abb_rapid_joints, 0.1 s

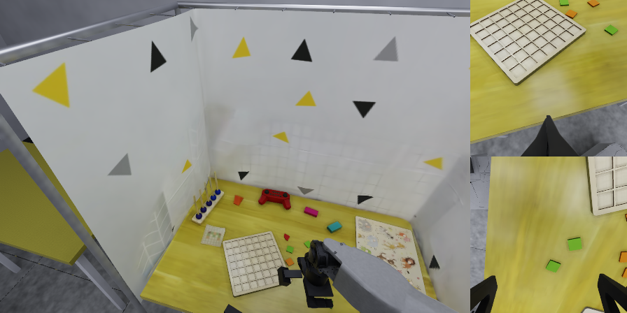R joints -18 -40 47 103 48 -45 85, 441 -161 153, -1 0 -100, 100 -1 -1, 89. L joints -31 14 -18 -114 -4 28 9, 357 64 128, 68 -39 -62, -49 -87 0, 0. Torso joints -140. Base. Head 0 40. Camera 156 59 912, 77 0 -64, 0 -100 -1
T_ROB_R: MoveAbsJ [-17.8,-39.8,47.3,103.4,47.6,-44.9,85.4], vmax, fine, tool0;
T_ROB_R: g_MoveTo 89.2;
T_ROB_L: MoveAbsJ [-31.2,13.8,-17.9,-113.6,-3.6,27.8,8.5], vmax, fine, tool0;
T_ROB_L: g_MoveTo 0.0;
Set_torso [-139.8];
Set_base [0.0,0.0,0.0];
Set_head [0.0,39.9];

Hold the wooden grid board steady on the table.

T_ROB_R: g_MoveTo 89.8;
Set_base [10.1,-3.2,0.4];
